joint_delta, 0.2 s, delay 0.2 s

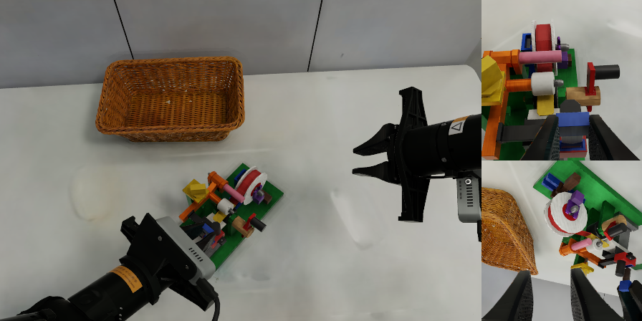R joints 5 65 -51 34 58 85, 254 -177 237, 37 49 -79, -93 18 -32, 22. L joints -58 75 -13 -23 -28 13, 200 55 147, 61 -62 -49, -72 -70 0, 17. Camera -1 15 684, 52 -4 -85, -9 -100 0

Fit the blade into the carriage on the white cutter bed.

R500500500500500500499 L505516509524483478483
